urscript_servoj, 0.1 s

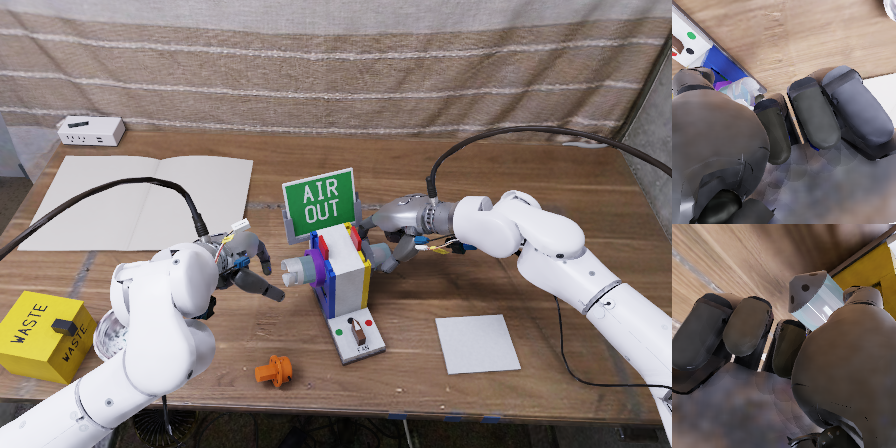R joints -22 -48 -43 -93 -29 15 32, 584 -93 102, -11 33 -94, -95 -31 0, 45, tips -17 -140 238, -16 -193 238, 4 -138 136, 28 -137 128, 36 -151 114. L joints 38 38 46 -140 77 67 -75, 466 88 182, -9 -31 -95, 89 40 -21, 50, tips -60 139 223, -58 199 224, -24 140 124, -1 144 121, 16 150 113. Camera 27 -1 824, 66 -2 -75, -1 -100 1
servoj([-0.3871, -0.8368, -0.7486, -1.6148, -0.5072, 0.2610, 0.5518]) # right
rq_move(132) # right
set_thumb([-0.017, -0.140, 0.238]) # right
set_index([-0.016, -0.193, 0.238]) # right
set_middle([0.004, -0.138, 0.136]) # right
set_ring([0.028, -0.137, 0.128]) # right
set_little([0.036, -0.151, 0.114]) # right
servoj([0.6603, 0.6690, 0.8009, -2.4388, 1.3402, 1.1651, -1.3022]) # left
rq_move(120) # left
set_thumb([-0.060, 0.139, 0.223]) # left
set_index([-0.058, 0.199, 0.224]) # left
set_middle([-0.024, 0.140, 0.124]) # left
set_ring([-0.001, 0.144, 0.121]) # left
set_little([0.016, 0.150, 0.113]) # left

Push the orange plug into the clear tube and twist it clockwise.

rq_move(255) # right
set_thumb([-0.017, -0.139, 0.238]) # right
servoj([0.7735, 0.6960, 0.7277, -2.4680, 1.2526, 1.1719, -1.2323]) # left
rq_move(121) # left
